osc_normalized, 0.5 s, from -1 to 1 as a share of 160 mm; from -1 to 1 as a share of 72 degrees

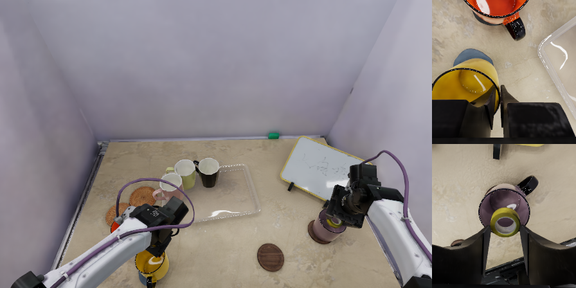R 271 -378 126, 36 -19 -91, -50 -86 -2, 46. L 221 208 92, 28 36 -89, 86 -51 6, 6. Camera -50 45 837, 69 -4 -73, -5 -100 1

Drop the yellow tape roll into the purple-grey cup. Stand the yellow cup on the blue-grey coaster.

[-0.002, 0.001, -0.004, 0.002, 0.000, 0.000, 1.00, 0.002, -0.001, 0.001, -0.001, -0.001, -0.002, 1.00]
